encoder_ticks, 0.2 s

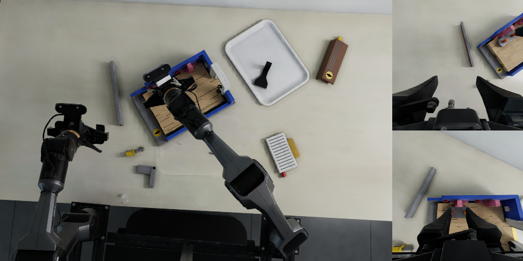R joints 44 133 -114 -6 45 14, 430 95 108, 45 31 -84, 56 -83 -1, 34. L joints 2 74 -47 -2 48 4, 277 307 160, 38 0 -92, -2 -100 -1, 88. Camera 127 -26 1315, 14 1 -99, 7 -100 0
2551,3564,754,1983,2557,2206,34,2075,2884,1515,2022,2593,2098,88

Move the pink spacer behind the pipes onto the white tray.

2554,3573,746,1972,2547,2215,34,2081,2881,1527,2006,2574,2109,88
